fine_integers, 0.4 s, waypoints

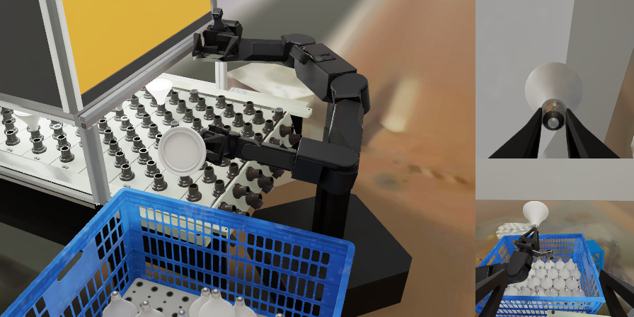R 462 112 560, 63 77 -13, 77 -63 -1, 98. L 596 406 443, 74 49 45, 36 28 -89, 24. Camera 880 1477 1156, -29 -77 -56, -94 35 0
46214,11242,55960,-18218,-8545,-15894,9796,59563,40596,44299,-9936,5546,-8538,2445

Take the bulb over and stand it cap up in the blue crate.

46230,8097,53585,-19131,-8295,-15850,9957,59109,49820,36744,-15020,5247,-7146,1764
